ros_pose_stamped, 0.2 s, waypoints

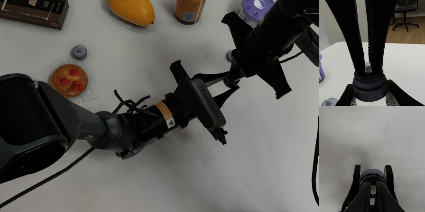R 312 -213 133, -1 13 -99, -86 -51 -6, 3. L 309 -204 98, 51 -86 -5, -86 -51 -7, 26. Camera 3 -6 708, 39 -10 -92, -1 -99 10
right_pose: {position: {x: 0.3123, y: -0.2127, z: 0.1331}, orientation: {x: -0.869, y: 0.490, z: 0.037, w: 0.056}}
right_gripper: {position: 0.0034}
left_pose: {position: {x: 0.3094, y: -0.2037, z: 0.0979}, orientation: {x: 0.619, y: -0.378, z: 0.610, w: 0.319}}
left_gripper: {position: 0.0255}

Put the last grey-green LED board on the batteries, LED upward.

right_pose: {position: {x: 0.3108, y: -0.2101, z: 0.1333}, orientation: {x: -0.870, y: 0.487, z: 0.039, w: 0.060}}
right_gripper: {position: 0.0000}
left_pose: {position: {x: 0.3095, y: -0.2037, z: 0.0979}, orientation: {x: 0.619, y: -0.378, z: 0.609, w: 0.319}}
left_gripper: {position: 0.0040}
